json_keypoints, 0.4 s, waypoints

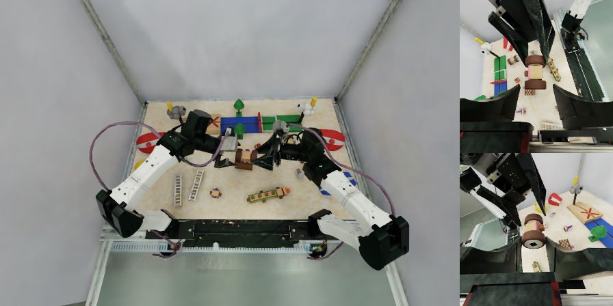R 214 -53 291, 19 98 -8, 93 -21 -30, 51. L 218 16 295, -5 -90 -43, -96 16 -22, 75. Camera -156 12 972, 49 4 -87, 1 -100 -4
{"right": {"points": [191.2, -170.0, 301.2, 180.7, -45.3, 302.0, 247.2, -59.9, 280.7]}, "left": {"points": [223.6, 124.0, 346.5, 172.1, 23.4, 284.2, 263.4, 8.4, 305.3]}}

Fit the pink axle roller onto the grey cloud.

{"right": {"points": [191.2, -170.0, 301.3, 199.9, -49.5, 295.9, 228.0, -55.7, 286.9]}, "left": {"points": [228.6, 115.2, 338.5, 175.8, 14.6, 277.1, 267.5, -0.9, 297.6]}}
